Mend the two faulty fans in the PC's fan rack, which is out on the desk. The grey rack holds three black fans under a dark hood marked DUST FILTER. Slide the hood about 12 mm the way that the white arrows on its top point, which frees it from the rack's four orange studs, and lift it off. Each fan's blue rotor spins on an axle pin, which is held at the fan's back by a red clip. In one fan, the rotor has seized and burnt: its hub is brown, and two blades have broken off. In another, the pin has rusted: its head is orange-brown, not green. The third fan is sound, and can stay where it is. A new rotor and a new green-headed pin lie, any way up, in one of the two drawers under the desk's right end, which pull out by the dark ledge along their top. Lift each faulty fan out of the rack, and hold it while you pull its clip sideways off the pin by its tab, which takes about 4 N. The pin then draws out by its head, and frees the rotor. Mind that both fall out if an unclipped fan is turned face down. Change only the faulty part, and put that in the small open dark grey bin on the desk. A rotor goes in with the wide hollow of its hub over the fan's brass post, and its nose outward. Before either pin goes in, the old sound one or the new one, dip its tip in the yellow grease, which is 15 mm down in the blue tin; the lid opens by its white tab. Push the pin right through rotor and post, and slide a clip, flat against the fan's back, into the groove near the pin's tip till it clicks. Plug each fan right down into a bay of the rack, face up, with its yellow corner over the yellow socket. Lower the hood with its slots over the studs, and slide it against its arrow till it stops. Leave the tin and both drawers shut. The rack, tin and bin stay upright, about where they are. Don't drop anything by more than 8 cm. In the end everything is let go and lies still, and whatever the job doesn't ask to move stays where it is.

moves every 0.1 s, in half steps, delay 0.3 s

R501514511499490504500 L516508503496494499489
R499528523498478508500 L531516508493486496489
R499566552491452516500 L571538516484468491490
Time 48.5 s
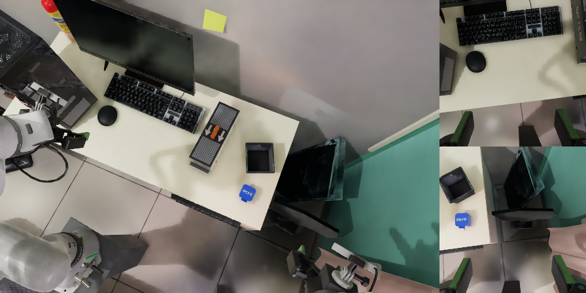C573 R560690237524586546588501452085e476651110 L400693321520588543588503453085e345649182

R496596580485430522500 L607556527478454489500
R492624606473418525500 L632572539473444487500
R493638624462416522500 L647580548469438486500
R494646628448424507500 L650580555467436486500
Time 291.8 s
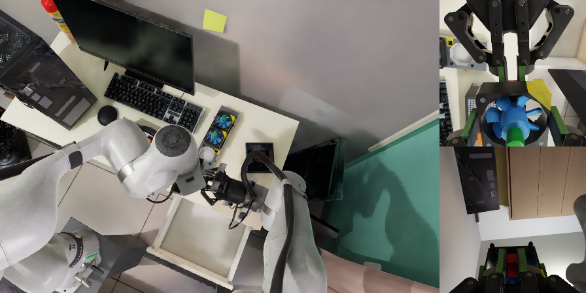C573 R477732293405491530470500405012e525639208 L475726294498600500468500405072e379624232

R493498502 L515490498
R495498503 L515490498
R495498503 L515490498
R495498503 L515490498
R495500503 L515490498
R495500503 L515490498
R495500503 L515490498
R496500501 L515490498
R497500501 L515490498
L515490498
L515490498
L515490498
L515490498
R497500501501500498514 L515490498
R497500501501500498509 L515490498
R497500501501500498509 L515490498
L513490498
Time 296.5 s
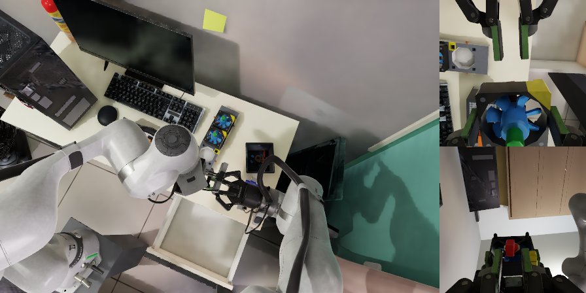C573 R489734289405492530470500404021e530640208 L476725294500600500469500405072e380624232

hold
R516500495
R532502491
R574506477 L503512516500482500490
R615506467 L509526530500464500490
R647500458499502496500 L520552557500430500490
R663498454497504491500 L531576581501406498490
R660488451489504474500 L541596603503392499490
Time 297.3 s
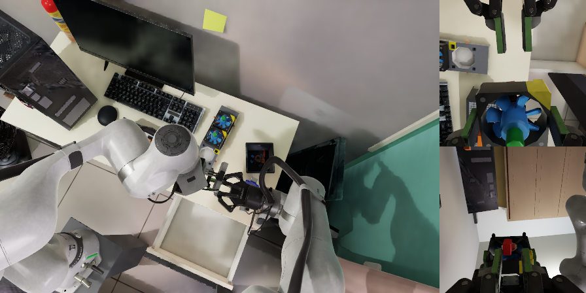C573 R493735287404493528472500404021e531640207 L476725294500600500471500404072e380624233

R650474448483502459500 L547606611503386499490
R632452447475502444500 L552606610501384498490
R617436448473504433500 L554604609501384496490
R596430452473506431500 L553606606503386497490
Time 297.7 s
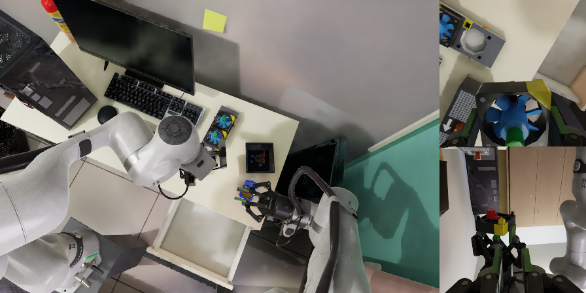C573 R519736278405505529471503404021e535638200 L478734305501600501524501403072e385625243

R583430457475508433500 L550610603503390497490
R564446461479508445500 L545618579503414497490
R549464465482508457500 L539622556503440497490
R531482474486508471500 L532612531504466499490
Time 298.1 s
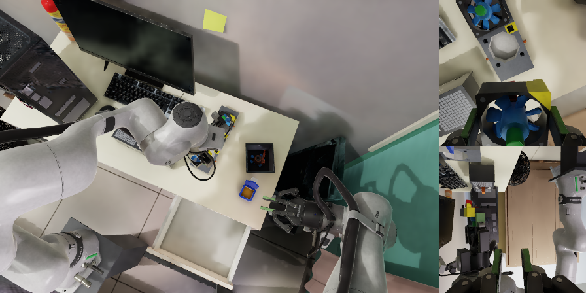C573 R535729272410536526473502404021e529631190 L482747318501600501570500428072e392630258

R520496481487508481500 L526598517504482499490
R510502488490508491500 L522574509505492497490
R502506492491508495500 L519558506505496497490
R500506494492508498500 L517544507507496498490
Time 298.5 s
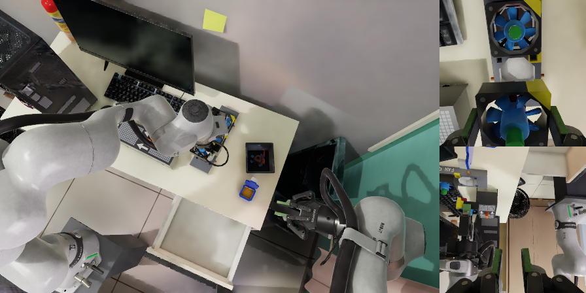C573 R544722267423559524472503404021e520626179 L485765326500600500588500453072e399637271

R497504495492506500500 L515536507507496498490
R497500495494506500500 L515526505507498498490
R497500495494506500500 L515518505505498497490
R499500496496506501500 L515514505505498497490
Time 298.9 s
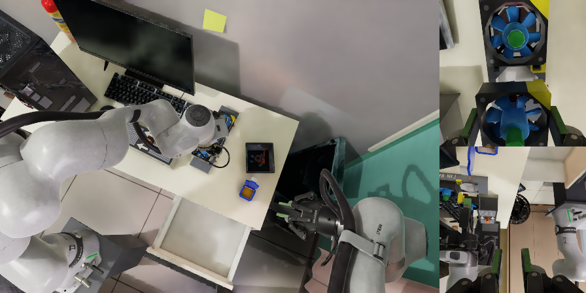C573 R545722267424560524472502404021e519626178 L485772327500600500589500454072e402640275

R499498496 L515512505505498497490
R499498497 L515512505505498497490
L515512505505498497490
L514512502
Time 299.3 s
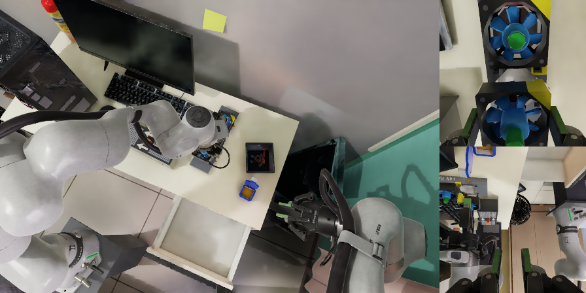C573 R545723266424561524470500405021e519626178 L485773327500600500589500454072e403641275

L511510499
L507504498
hold
L500496500
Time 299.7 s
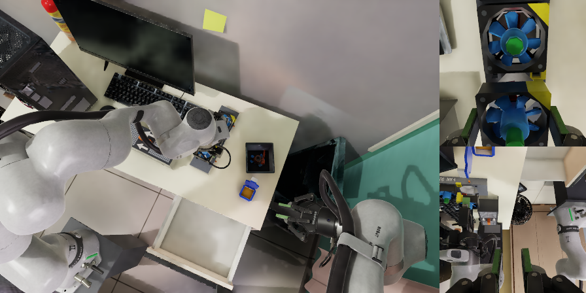C573 R544722266424561525469500405021e518625177 L487774327501600502589500455072e403641276

L500496500
L498496499
L496498499
L496498499
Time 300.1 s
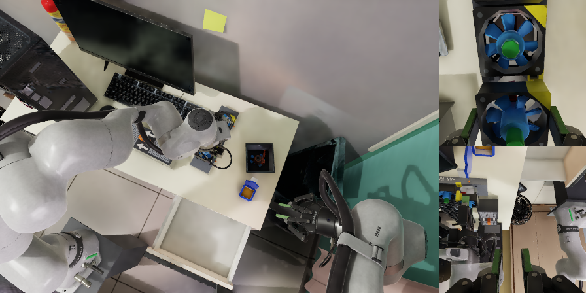C573 R544722266424561525469500405021e518625177 L488775328501600503589500455072e404642276

L496498499
L496498499
L496498501
L496498501
L496498499
L496498499
L497498497
L497498497
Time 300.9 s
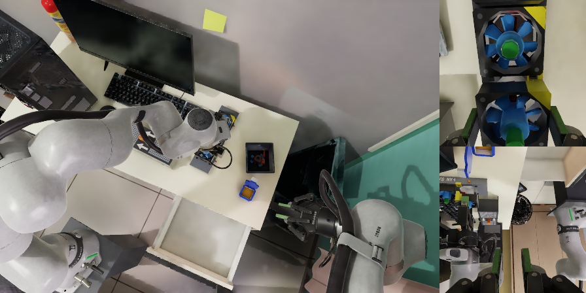C573 R544722266424561525469500405021e518625177 L488775328501600502589500455072e403642276

L497502497
L496506499
L496514499
L496520499
L497526497
L497530497
L498530499
L502528501
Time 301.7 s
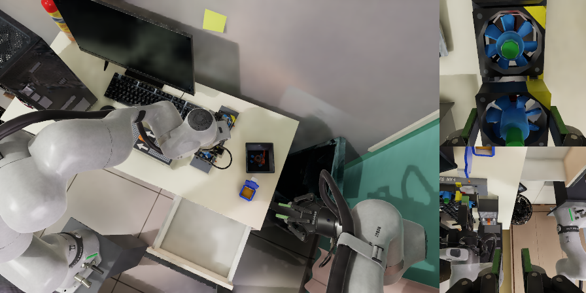C573 R544722266424561525469500405021e518625177 L487775327501600503589500455072e404642277

L503522503
L503518505
L503514505
L503512505
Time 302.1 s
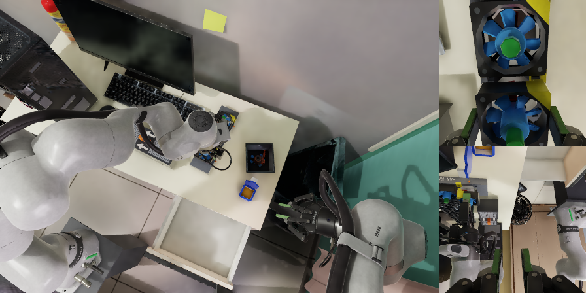C573 R544722266424561525469500405021e518625177 L487778327500600502589501454072e404643278

L503512505
L503512505
L501510504
L501508503
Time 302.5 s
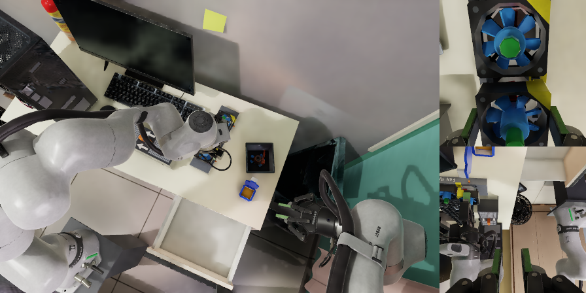C573 R544722266424561524469500405021e518625177 L487778327500600502589501454072e404644278

L500504500
L503500499
hold
hold
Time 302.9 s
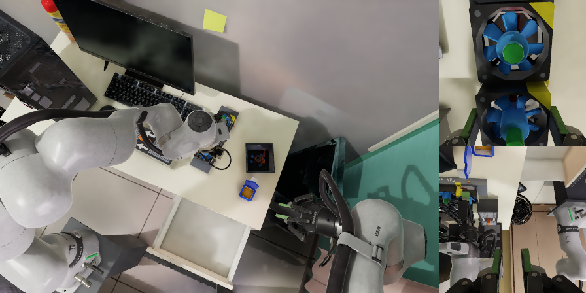C573 R544722266424561524469499405021e519625177 L487780328501600502589500455072e405644279

hold
hold
hold
hold
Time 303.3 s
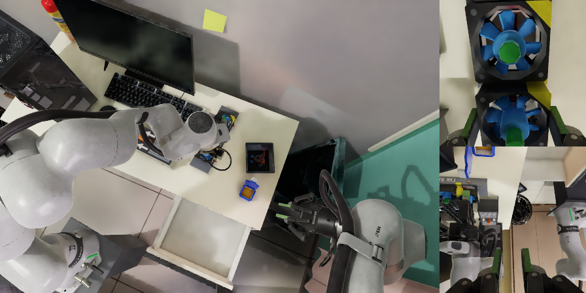C573 R545722266424561524469500405021e519625177 L487780327501600502589500455072e405644279

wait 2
L500504500
L500512500
L500518500
L500524500
L501524498
L501522496
L501518498
L501516498
L501512498
